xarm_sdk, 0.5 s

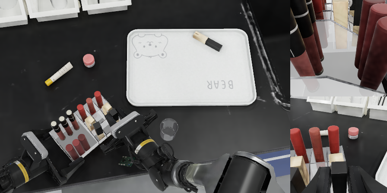R 355 26 85, 85 43 -30, 46 -89 3, 16. L 312 167 27, 47 -78 -41, -85 -52 1, 93. Camera 0 8 968, 41 -7 -91, -17 -99 0
right.set_servo_cartesian([354.7, 25.5, 85.3, 174.0, -72.7, 33.3])
right.set_gripper_position(141)
left.set_servo_cartesian([312.3, 167.1, 26.6, 179.0, -65.6, -57.5])
left.set_gripper_position(806)

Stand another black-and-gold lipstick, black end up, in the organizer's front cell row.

right.set_servo_cartesian([354.2, 26.0, 86.0, 174.0, -72.7, 33.0])
right.set_gripper_position(271)
left.set_servo_cartesian([312.3, 166.9, 26.9, 178.9, -65.6, -57.4])
left.set_gripper_position(743)
